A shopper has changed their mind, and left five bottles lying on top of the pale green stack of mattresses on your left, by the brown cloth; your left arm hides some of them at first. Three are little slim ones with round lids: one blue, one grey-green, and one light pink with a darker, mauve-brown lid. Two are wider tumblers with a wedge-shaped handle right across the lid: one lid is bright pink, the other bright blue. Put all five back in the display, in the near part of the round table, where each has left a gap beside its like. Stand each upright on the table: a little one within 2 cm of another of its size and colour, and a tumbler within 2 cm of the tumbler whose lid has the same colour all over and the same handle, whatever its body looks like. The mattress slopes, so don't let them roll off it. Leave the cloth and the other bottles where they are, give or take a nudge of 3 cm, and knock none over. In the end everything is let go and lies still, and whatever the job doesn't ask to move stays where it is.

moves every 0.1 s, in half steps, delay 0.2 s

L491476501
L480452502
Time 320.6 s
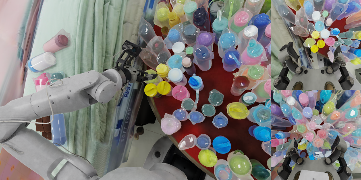C562 R554660281517581556597497475121e562633174 L430660303529584545584500445121e344574245

L471424506497496499493
L464412505496492500493
L464408505496488500492
L463414501495488499495
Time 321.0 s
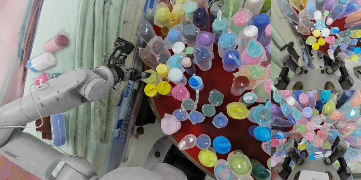C562 R554660281517581556597497475121e562633174 L426650303528586543584500446117e341573241

L464424498495488499494
L465434495496490500500
L463440492496490500495
L461442489496490500500
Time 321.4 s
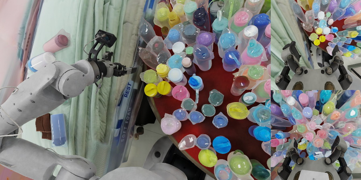C562 R554660281517581556597497475121e562633174 L417633302523588541589498454109e337571233

L459444485496490500495
L455446483496490500500
L453450479496490500495
L452454475496490500500
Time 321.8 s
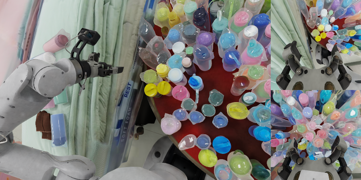C562 R554660281517581556597497475121e562633174 L409622298520590538591497459103e334570227

L450460471496490500495
L448464468496490500500e487490447
L448472463496490500494e491484438
L446474460497488502500
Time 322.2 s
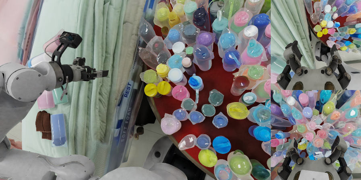C562 R554660281517581556597497475121e562633174 L399615292517592535594496465098e330570219

L447480457495490503495
L447482457495490503500
L448486456497490502495e502486425
L448486456497490502500e510480415
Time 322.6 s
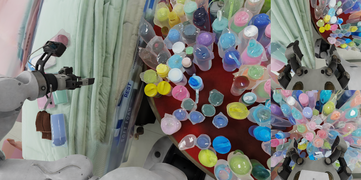C562 R554660281517581556597497475121e562633174 L388610283512594532596497473093e328569207

L443486455497488502495
L447488455495488503500
L449490453497490502495e516492425
L447492455497490502500e531482412
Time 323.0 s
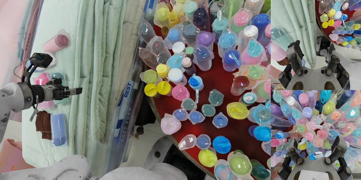C562 R554660281517581556597497475121e562633174 L378608274509595530598497480087e329568193

L444494452495488503495
L445494451495488503500
L448496452497488502500e556480418
L446498453495488503500e567480421
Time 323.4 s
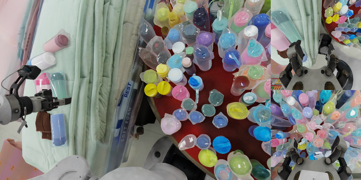C562 R554660281517581556597497475121e562633174 L368606265505596527599499485082e335566178

L445500451495486503500
L447502450495486503500
L450502448497488502500e575488442
L449504449495488503500e580486447
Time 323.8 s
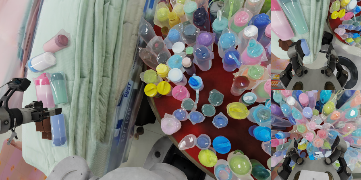C562 R554660281517581556597497475121e562633174 L358606255501597525600500493082e347563165

L447506450495488503500
L450510451495488503500
L470506469498492501500e552492481
L473508474e546492487
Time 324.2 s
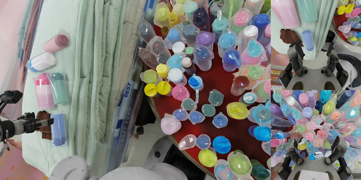C562 R554660281517581556597497475121e562633174 L348607245498598522600502500082e359561156

L472512472498496501500
L471512471
L482508481e536490497
L488512488e544482504
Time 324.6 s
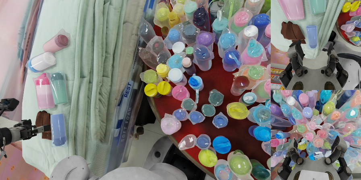C562 R554660281517581556597497475121e562633174 L343609241496598521600503502082e365561153

L490518492
L491518493
L492514495e526486508
L495512496e534482510
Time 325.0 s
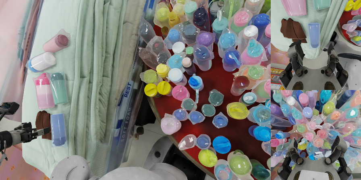C562 R554660281517581556597497475121e562633174 L340611238496598521600503502082e371559153

L494512494
L495512496
L495510496
L496510498498498501500e520488509
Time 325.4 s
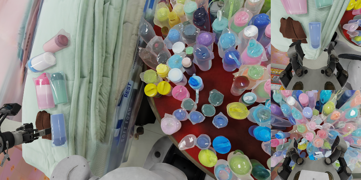C562 R554660281517581556597497475121e562633174 L339614238496598521600503503082e375557154

L497506499e520488509
L499504498
L502502499
L502500499
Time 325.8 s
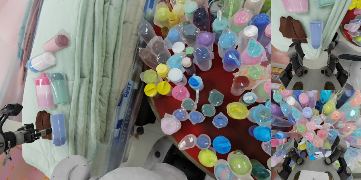C562 R554660281517581556597497475121e562633174 L338615237496598520600504503082e376556155

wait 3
L497522511499500498486
L495544524497500499486
L498560524495500499491
Re506480494 L499558522
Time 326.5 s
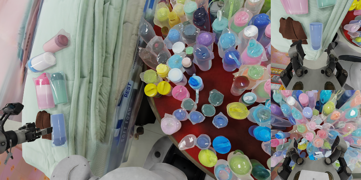C562 R554660281517581556597497475121e562633173 L338618240496598520600504504070e375555156

Re508474493 L498554515e489484528
R506496499 L499550510e491486524
R504496500 L499542505
L500536504
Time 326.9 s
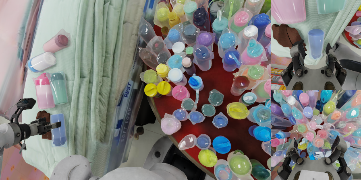C562 R553660281516581556597498475121e563630173 L338628244496598519600503503068e372553160

L499526503
Re504480495 L500522500
Re504480495 L498512501497500499467
R506498499 L500506500497500499467
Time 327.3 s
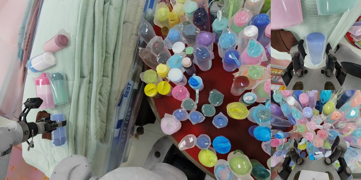C562 R553660281516581556597498475121e563629173 L337634245496598519600503503068e370552163

L500502500500500500479
L500500500500500500483
L500500500500500500483
L500500500500500500483
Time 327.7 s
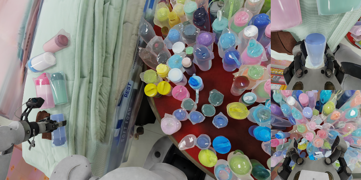C562 R554660281517581556597497475121e564627172 L337635245496598518600503503054e369552163

R484494500 L500480500
R468486501 L499458498
R448480503503494501500 L498436501
R442478504505490501500 L500426500
R454482502504492502500e501482502 L498442501
R457482502505490504500e503482498 L506444506503496498490
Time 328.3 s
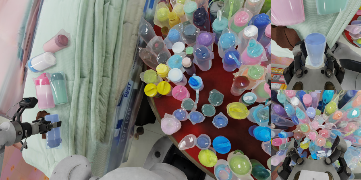C562 R546657281515581557597498477121e563626174 L338624244497598517600502503054e372552162

R459478501507488503500 L516436511505494492490
R461482500507488503500 L513436513506494494490e526488512
R452478501509486504500 L524448521507492489490e526486517
R440478501510484506500 L534452526507488484490
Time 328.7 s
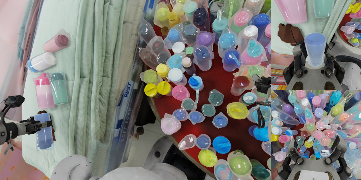C562 R539654281509579561598502483121e564625174 L340614245500598520600499506054e375551162

R433474500511482507500 L543462533508486482490
R433474500511482507500 L549470539508488482490
R431474501511482507490 L552482541506488483490
R430476500513480506490 L554488544506488483490
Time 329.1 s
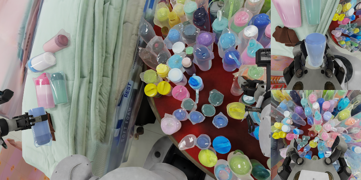C562 R526649282498574568600507495121e563626174 L349605251512596526598484515054e378549166

R430476500513480506485e498502504 L556492543507490480490
R432476499510482506490e497502507 L555496542506490478490
R433474500512482505486 L555502542504490479490
R428472501515482505491 L558506542502490480490
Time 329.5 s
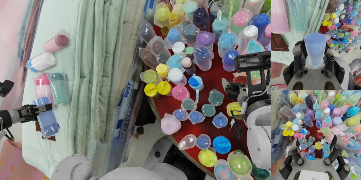C562 R513644282486568572599512508104e563627174 L361602260523592532593469522054e379547169

R430476500513482506487 L560508541502490480490
R430476500513482506491 L557510541504490479490e478498511
R432474499513484506486 L557514541503490477490e473500509
R429476498513482506490 L558512540503490477490
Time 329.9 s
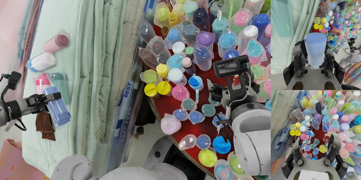C562 R502639282477560576597514519091e562628176 L371603268532587536586457527054e378546172

R429474498515482505494 L558514540501490478490
R429474498515484505500 L557518538501492478490
R429474498515482505500 L557520538500492477490
R429474498515482505500 L557520538500492477490
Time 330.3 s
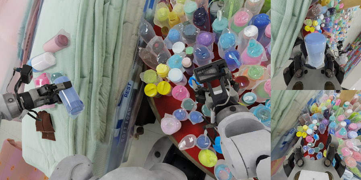C562 R488633283465550579594515532080e560631180 L384606278544579542574441533054e374545176

R432474499513484506500 L556522539498492478490
R429474498515484505500 L556524536497492476490e469496535
R432474499516484507500 L556524536497492476490e467498538
R431476497516484507500 L558522535497494476490
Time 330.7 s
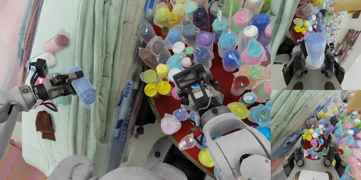C562 R475627283455541579589514543080e557633185 L395609286554571546561430537054e371544182

R431478497515484505500 L556524536498494478490
R428478496515484505500 L556526536497494476490
R429476498515486505500 L558526535497496476490
R432476499515486505500 L556526536497496476490
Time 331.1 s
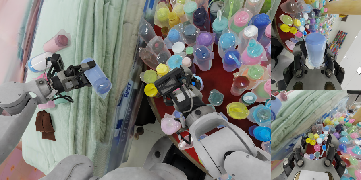C562 R463623283446531578584513553080e554635189 L405612293562562548548422540054e366544189

R435478497512488505500 L553526534495496480490
R445484498509490504500 L544522527496498486490
R455486499508492502500 L537516522498500489490
R474492499 L520508514499500494490
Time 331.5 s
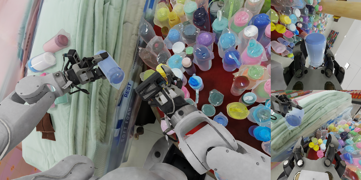C562 R451618283439521576579510560080e550636194 L415617300569553550534416543054e363544200

R478494499 L516508511
R478490499 L517506513501498497490e491506520
R477490500 L519506512e491506520
R481492500503498501500 L517504509
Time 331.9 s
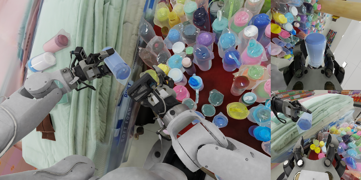C562 R445616283437519575578509562080e547637198 L420619304570550550530415543054e362544207

R486496499e489506509 L512504509
R487496498 L510504508
R487496498 L510502508501500497490
R488494500 L510502508
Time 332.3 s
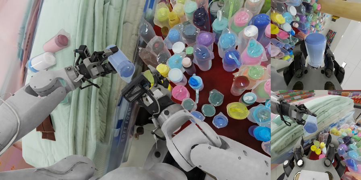C562 R443615283437518575577508563080e545636200 L422620305571550550530415544054e361545209

R488494500 L509502507
R490496499 L508500505
R495498499 L505500504
hold
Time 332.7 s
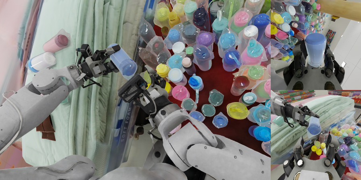C562 R441614283437518575577509563080e544636201 L424621306571549550529415543054e361545211

hold
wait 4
R487506517501496502500
R476512533502494503500
R471518538502494503500
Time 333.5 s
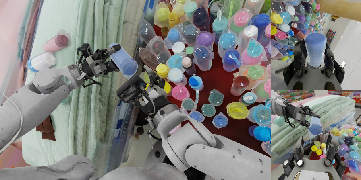C562 R440614283436518575577508564080e543636202 L424621307571549550529415543054e361545212

R471518534
R474514527
R476508522
R480504517
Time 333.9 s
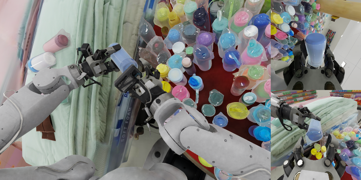C562 R435616290434515573575508566080e538637205 L424621307571549550529414543054e361545212

R483502515
R489502509501498502460
R494502501501498502460
R499502498498500501469
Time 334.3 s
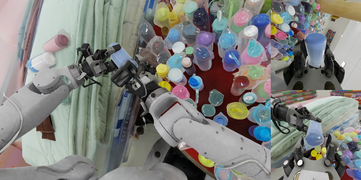C562 R432617294433515573574509566068e535637207 L424621307571549550529414543054e361545212

R503504501498502501481
R501504502498500501481
R501504502500500500481
R501504502 L499500498499500498524
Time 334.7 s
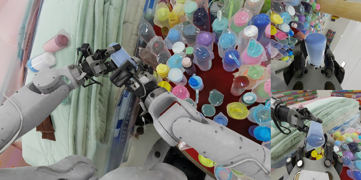C562 R431617294433515573574509567056e535637208 L425621307571549550529414543054e361545212

L499500498499500498524
L500500500500500500519
hold
hold
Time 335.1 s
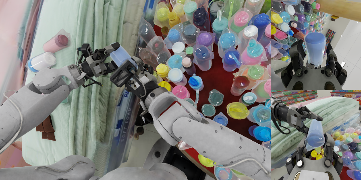C562 R431617294433515573574509566056e535637208 L425621307572549550528414543076e361545211

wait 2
L480488486
L461474474
R512508486 L446466467
R525518471497500499490 L443466467501498502500
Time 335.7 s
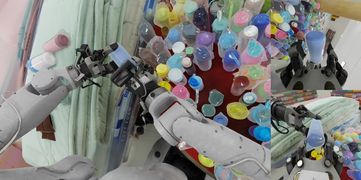C562 R431617294433515573574509566056e535638207 L422619305572549549528414543076e361545209

R537528460491500493490 L440472466505498516500
R543530456487500489490 L437476465506498526500
R545526455481502483490 L438480467509500534493
R545526455476502479490 L438484467508500537493
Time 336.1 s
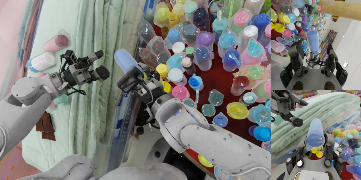C562 R437623287434522571574510566056e541638203 L410613297566555551537417542076e362545194

R544520453476500479490 L439486469506502538489e529504439
R545522455476502479490 L438486470506502538493e526506445
R545522455476502479490 L438484470506504538495
R542522454475502478490 L438484470505504539500
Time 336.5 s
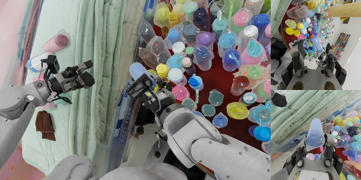C562 R446630277439545566577511563056e547632199 L398611290551569552559428537065e369545182

R543524456475502478490 L438484470503504540500
R541524455475502478490 L438484470502504538500
R541528455475502478490 L437486468500504539500
R541528455475502478490 L437486468499506538500
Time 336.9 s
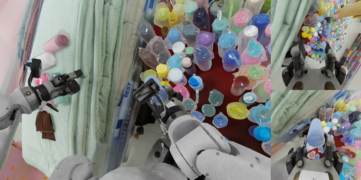C562 R455636268449565555579511560056e550625197 L385608284531579552579448533064e375546174

R542532457475502478490 L439486469497508539500e516508476
R542532457475502478490 L438486470496508537500
R543534458475502478490e510442489 L441488468495508538500
R541534459475504478490e509436488 L439488469495508538500
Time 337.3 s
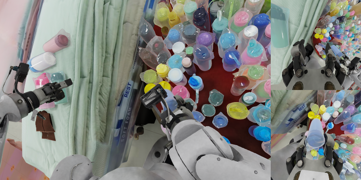C562 R462643259459580544581510558056e552620196 L374607278513586549591469529064e380547169

R546534463476504475490 L439490469492508537500e501508483
R541536459474504476490 L438492467491508536500e493510484
R537540460474502476490e495452499 L440498470490508534500
R535542461474502476490e491448501 L438504470489508532500
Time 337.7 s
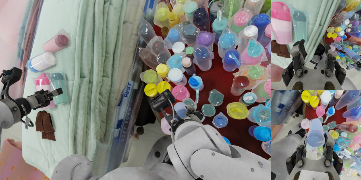C562 R472651250476593526584507554056e552610195 L359604271489589544597500523064e382549166

R538544466476502475490 L447526481492506521500e479504496
R535548465476502475490 L455544494496502509500e463502501
R518530480485502486490e487466505 L479534501
R511530487489502490490e486466504 L493514497
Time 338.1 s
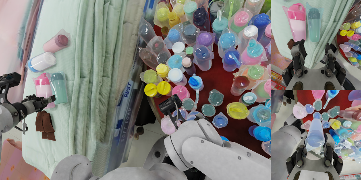C562 R479661242492599509585503552056e550603196 L348608267476588540597518518064e381549165

R514534489491502489490
R512538486489500490490
R507520491494500494490
R501518495e488470500
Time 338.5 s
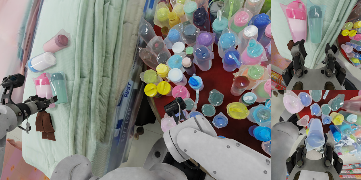C562 R481667239498600502586501551056e548598197 L348610267477589540597517518064e378550165

R501520497e487462498 Le486502499
R506520499 Le486502499
R503516498
R501512497e488478503
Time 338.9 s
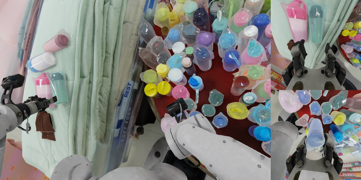C562 R481671239499600501586501550056e547595197 L347610267476589540597517519064e377550165

R498512497e485470502
R503508498
R501510497498500497490
R501510497
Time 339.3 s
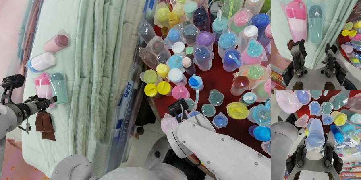C562 R481674239499600501586500550056e546592197 L348610267476589540597517519064e377550164

R499508498e489480502
Re490480499
R503498501
hold
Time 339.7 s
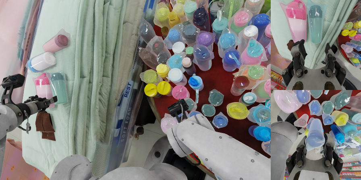C562 R481675239500600500586500550056e544591197 L348610267476589540597517519064e377550164

hold
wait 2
R504526502498500504490 L497514507498500501504
R506552506496500505490 L492528514
R505570501 L490536515
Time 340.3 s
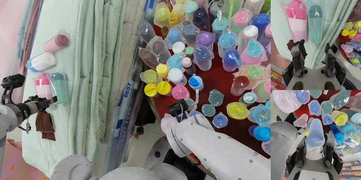C562 R481676239499600500586501551056e544591198 L347610268476589540597518519064e376550165

R501572497 L489536513
R497572495 L491536512499498498500
R497570495 L491536512
R497570495 L491532512
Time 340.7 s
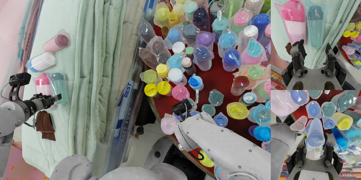C562 R482690240498600499586502551056e544597201 L346617271476589540597518519067e374548169

R499572494 L492530510
R499570494 L492526510
R499568494 L493524509
R497562495 L492522507
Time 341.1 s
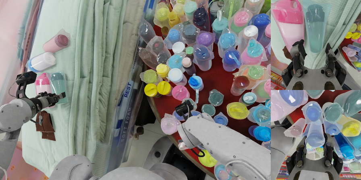C562 R482703239498600499586503551056e543604204 L344623273476589539597517519067e372547173

R497556495 L494520506
R497544495 L494518506
R498538497 L496516505
R499528498e501526502 L495512503
